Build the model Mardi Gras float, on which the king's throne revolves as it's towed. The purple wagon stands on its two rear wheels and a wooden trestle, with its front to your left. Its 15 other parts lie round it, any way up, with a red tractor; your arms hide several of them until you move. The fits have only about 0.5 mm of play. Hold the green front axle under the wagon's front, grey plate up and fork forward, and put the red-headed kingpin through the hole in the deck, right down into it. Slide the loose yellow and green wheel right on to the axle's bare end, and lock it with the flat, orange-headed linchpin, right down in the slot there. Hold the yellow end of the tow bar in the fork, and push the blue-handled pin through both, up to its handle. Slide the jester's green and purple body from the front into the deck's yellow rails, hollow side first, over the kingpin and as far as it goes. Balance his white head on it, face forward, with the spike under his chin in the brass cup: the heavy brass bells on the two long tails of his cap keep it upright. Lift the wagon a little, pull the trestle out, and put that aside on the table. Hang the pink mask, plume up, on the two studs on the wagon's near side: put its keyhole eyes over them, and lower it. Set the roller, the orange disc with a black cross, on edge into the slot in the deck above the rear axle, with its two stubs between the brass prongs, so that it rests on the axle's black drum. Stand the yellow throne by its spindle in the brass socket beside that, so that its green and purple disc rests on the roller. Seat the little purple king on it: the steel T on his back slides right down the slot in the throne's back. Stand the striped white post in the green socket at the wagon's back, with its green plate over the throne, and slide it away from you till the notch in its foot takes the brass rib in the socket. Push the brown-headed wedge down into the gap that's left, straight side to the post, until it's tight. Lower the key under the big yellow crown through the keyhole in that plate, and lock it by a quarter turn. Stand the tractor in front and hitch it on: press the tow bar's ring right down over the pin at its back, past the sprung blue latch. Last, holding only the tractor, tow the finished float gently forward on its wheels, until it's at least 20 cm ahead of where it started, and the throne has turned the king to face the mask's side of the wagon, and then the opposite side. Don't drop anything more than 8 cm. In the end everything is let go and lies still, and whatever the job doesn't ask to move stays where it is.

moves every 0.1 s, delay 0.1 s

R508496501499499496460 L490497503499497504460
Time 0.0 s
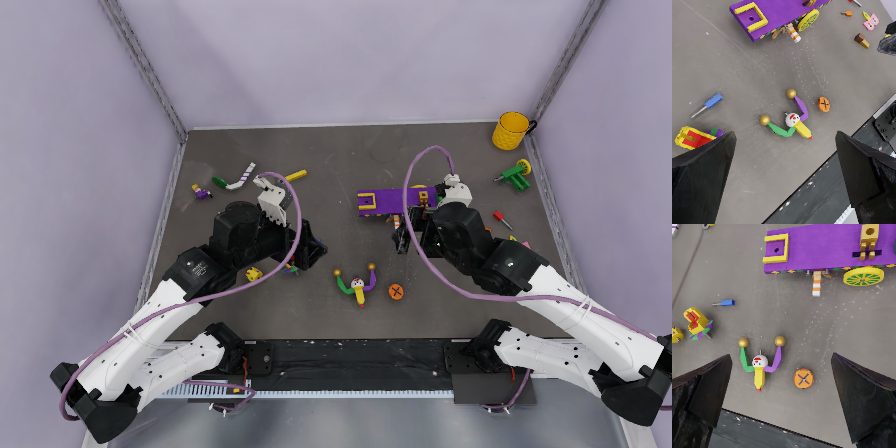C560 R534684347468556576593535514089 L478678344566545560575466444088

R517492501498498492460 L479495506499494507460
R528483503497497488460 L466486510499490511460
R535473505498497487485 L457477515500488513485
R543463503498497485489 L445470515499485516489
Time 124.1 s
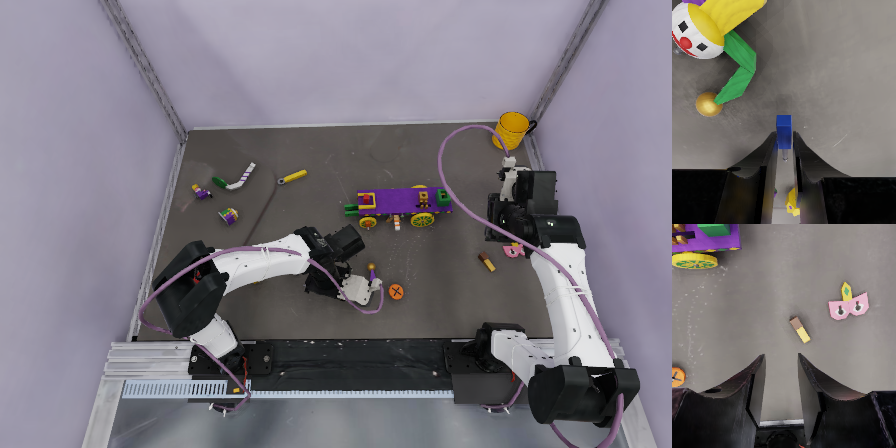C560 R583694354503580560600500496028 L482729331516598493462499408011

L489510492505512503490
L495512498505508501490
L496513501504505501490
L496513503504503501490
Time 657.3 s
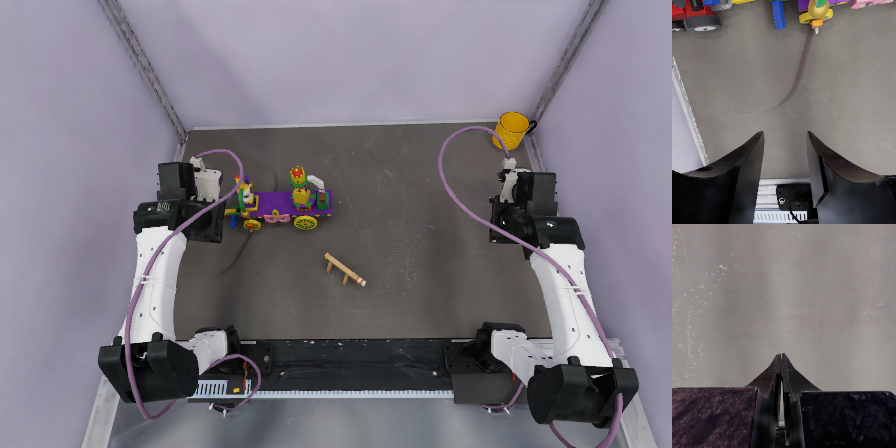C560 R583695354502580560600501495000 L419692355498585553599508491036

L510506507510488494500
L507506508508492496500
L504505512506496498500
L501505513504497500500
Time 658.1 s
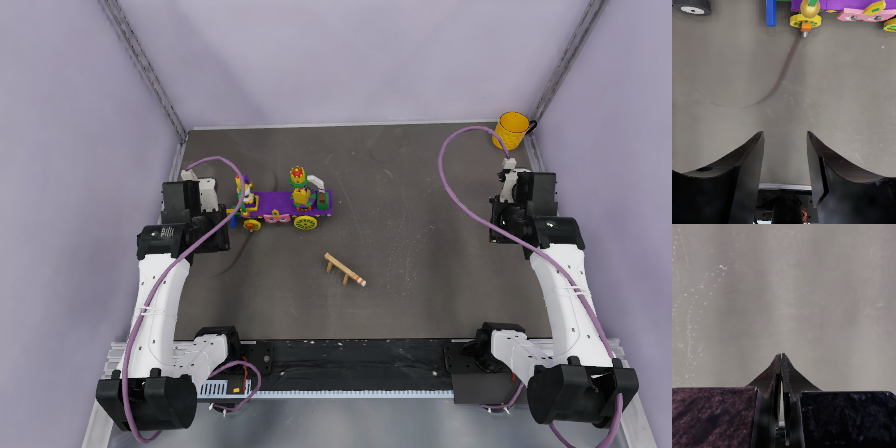C560 R583695354502580560600501495000 L423693352497580559600500505036

L500503514503500501500
L500500512504500501500
L500500509
L500500505
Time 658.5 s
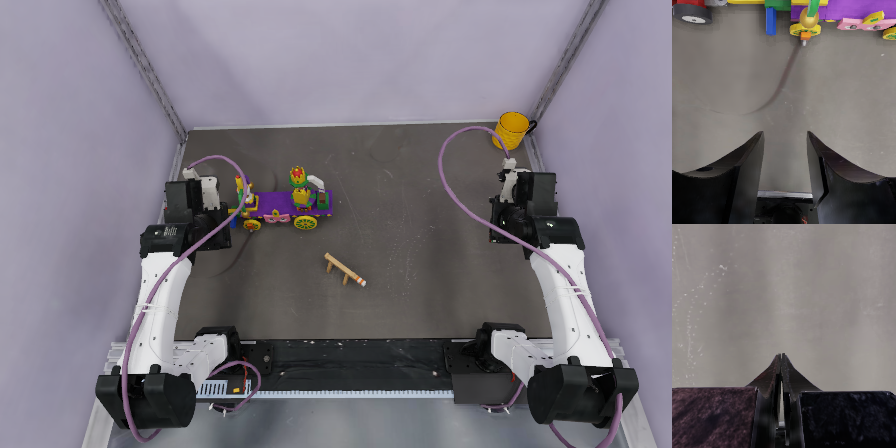C560 R583695354502580560600501495000 L423694354497579561600500505036

L500499502
hold
hold
hold
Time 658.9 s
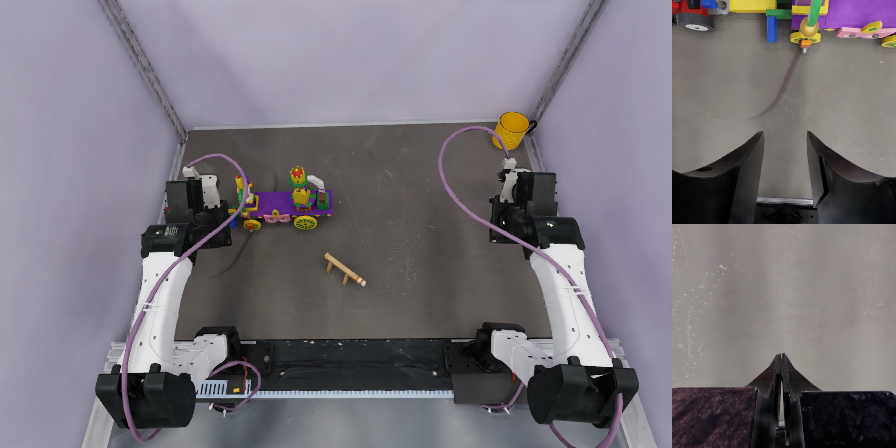C560 R583695354502580560600501495000 L423693355496578563600501505036

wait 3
R500500500500500500540
R500500500500500500540
R500500500500500500539
R500500500500500500508
hold
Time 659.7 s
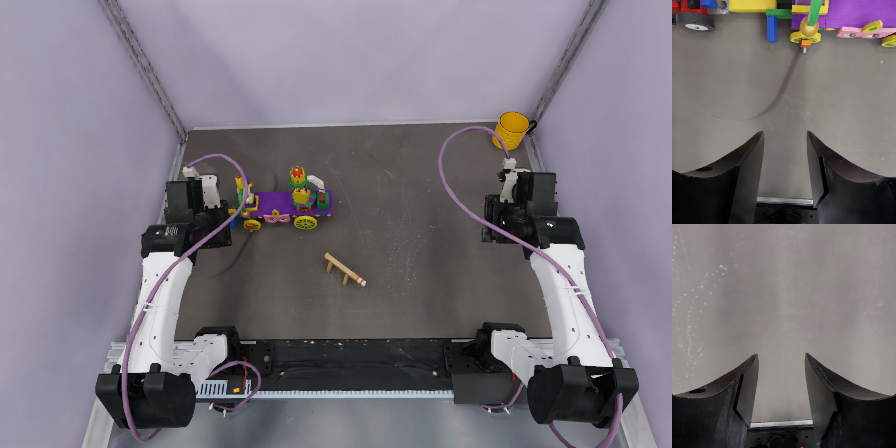C560 R583695354502580560600501495042 L423693355496578563600501505036

hold
hold
hold
hold
hold
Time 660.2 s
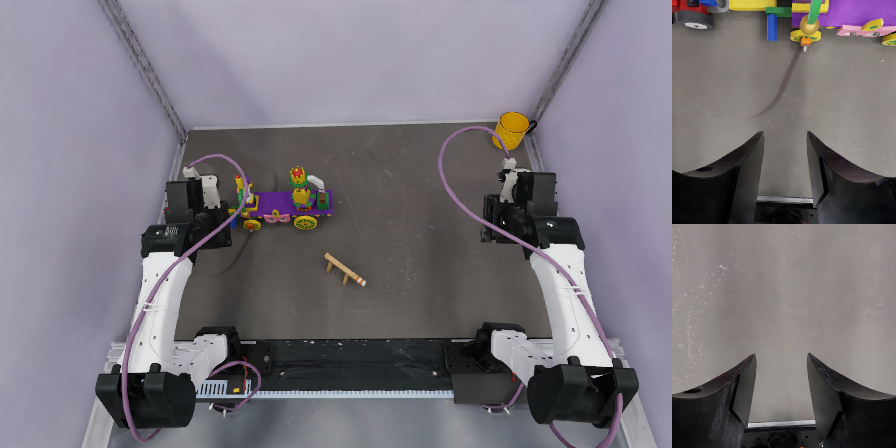C560 R583695354502580560600501495044 L423693355496578563600501505036

hold
hold
hold
hold
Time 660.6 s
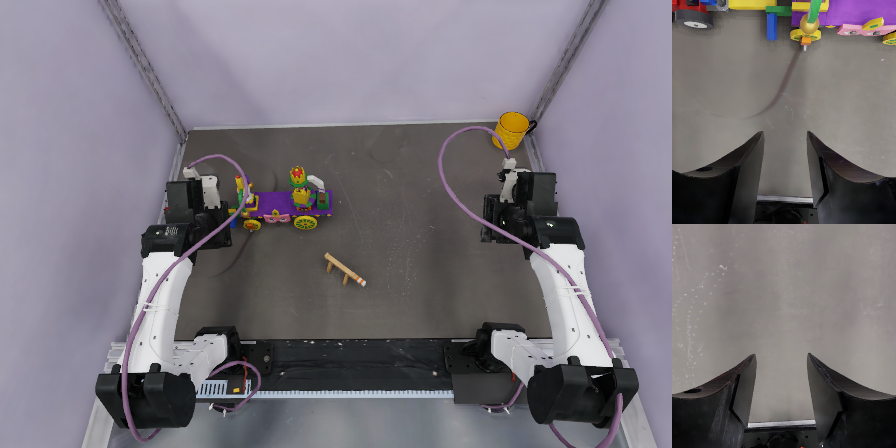C560 R583695354502580560600501495044 L423694355496578562600501505036

hold
hold
hold
hold
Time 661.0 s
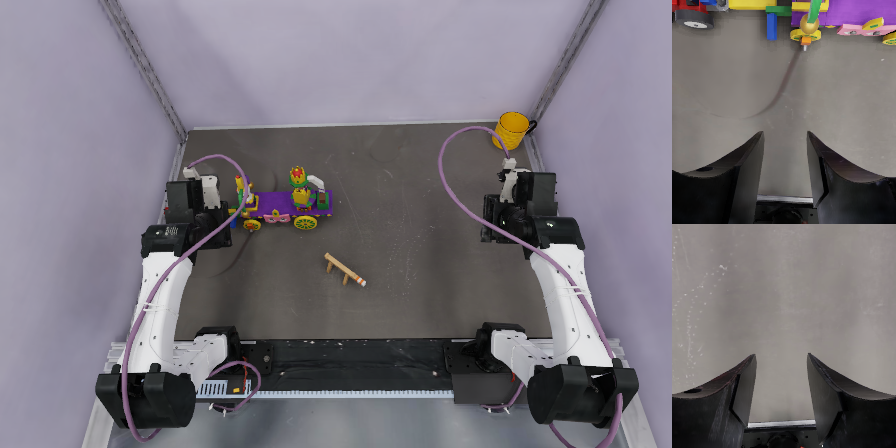C560 R583695354502580560600501495044 L423694355496578562600501505036

done
